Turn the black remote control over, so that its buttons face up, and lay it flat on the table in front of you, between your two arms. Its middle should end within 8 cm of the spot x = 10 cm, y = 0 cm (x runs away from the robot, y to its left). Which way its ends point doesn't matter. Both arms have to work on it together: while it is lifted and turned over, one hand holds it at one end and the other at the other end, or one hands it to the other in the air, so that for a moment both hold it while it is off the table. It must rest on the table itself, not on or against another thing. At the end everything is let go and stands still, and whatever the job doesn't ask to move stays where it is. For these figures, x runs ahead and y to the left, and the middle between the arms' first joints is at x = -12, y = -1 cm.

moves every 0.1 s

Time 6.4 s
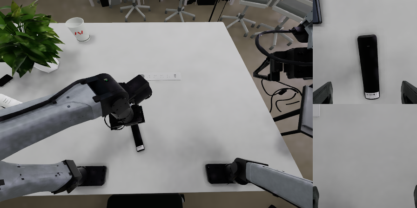C564 R588568306500589546600499502098 L475620286497600505597501525074

L515542496492490496500
L509530496496493497500
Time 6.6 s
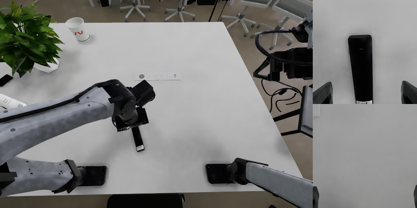C564 R588568306500589546600499502098 L477626286499600502596500529074

L503516496498496498500
L500508496498497500500
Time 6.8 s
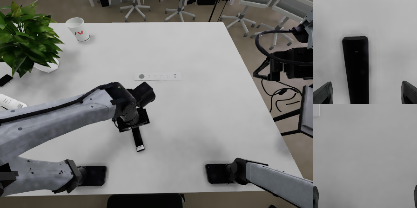C564 R588568306500589546600499502098 L478628286502600503595498530074

L498505495497498501500
L496505494497498502500
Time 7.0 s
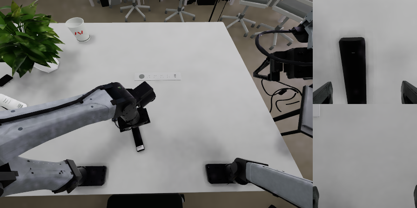C564 R588568306500589546600499502098 L479628287503600503595497530074

L495505493496498503500
L494505492496498503500
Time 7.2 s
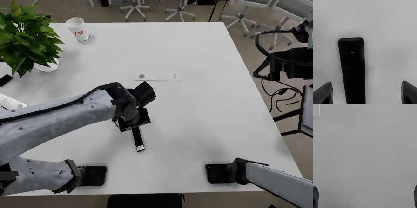C564 R588568306500589546600499502098 L479628287503600503595496531074

L494504492496499503500
L494503493497500503500
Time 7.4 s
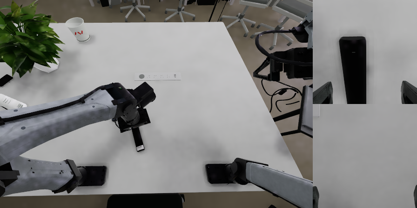C564 R588568306500589546600499502098 L479629286502600502595498532074

L495502494498500502500
L496502496
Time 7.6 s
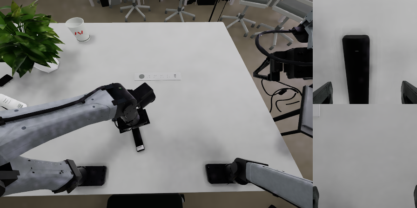C564 R588568306500589546600499502098 L478629285501600501595499532074

L498501498
hold
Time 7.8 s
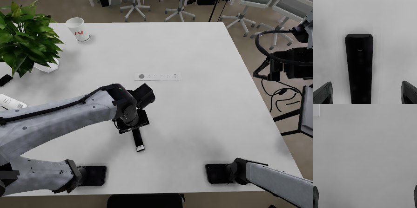C564 R588568306500589546600499502098 L477630285500600500595500532074

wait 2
L498503500
L496508499
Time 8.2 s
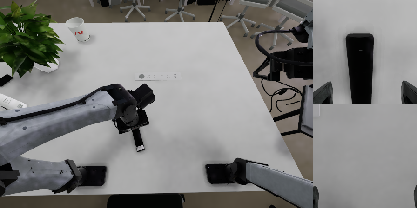C564 R588568306500589546600499502098 L477630284499600500595501532074

L494518499
L495523502
